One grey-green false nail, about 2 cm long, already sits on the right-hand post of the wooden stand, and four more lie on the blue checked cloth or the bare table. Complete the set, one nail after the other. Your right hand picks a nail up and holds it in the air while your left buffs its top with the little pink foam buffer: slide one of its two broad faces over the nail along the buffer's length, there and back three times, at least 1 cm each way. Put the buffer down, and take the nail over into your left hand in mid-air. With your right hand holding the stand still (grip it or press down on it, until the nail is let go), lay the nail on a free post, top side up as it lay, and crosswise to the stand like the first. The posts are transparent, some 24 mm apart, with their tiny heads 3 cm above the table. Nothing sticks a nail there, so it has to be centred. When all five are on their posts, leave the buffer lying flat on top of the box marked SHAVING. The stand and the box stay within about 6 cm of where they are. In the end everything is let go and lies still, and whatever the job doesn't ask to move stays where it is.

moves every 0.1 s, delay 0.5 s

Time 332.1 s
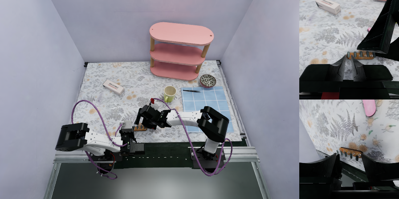C559 R482727339451579538583555492088 L465725333498535594600500502018

R502490503502502501500 L502483498505500500500
R502490503503501501500 L501485498505500500500
R502490503503501501500 L502484498505500500500
R502490503 L504484497504501499500
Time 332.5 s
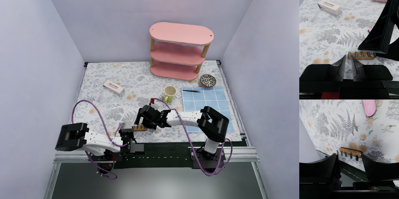C559 R482727339451579538583555492088 L465723333497535594600501503018

R502490503 L504485498504501499500
R502490503502501501500 L503487499504501499500
R502491503 L503489499503501500500
R500491502 L504490500503502500500
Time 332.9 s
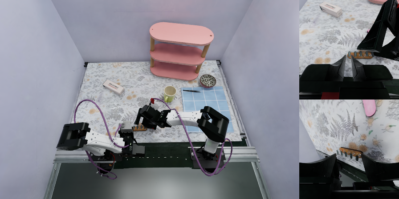C559 R482727339451579538583555492088 L465721331496534594600501504018

R498490503502501503500 L505491500503502500500
R497490503502501503500 L505492500503502500500
R497490503502501503500 L505492500503502500500
R497490503502500503500 L505492500503502500500
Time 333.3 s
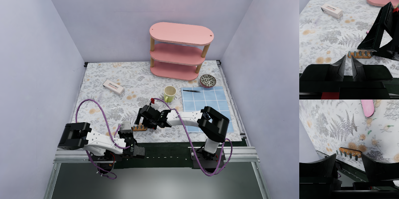C559 R483727339453579538584554492088 L464719330496533594600500504018

R496489502502500503500 L505492500503502500500
R496489502502500504500 L505492500503502500500
R496489503502500504500 L506492501503502500500
R495489503502500504500 L506492501503502500500
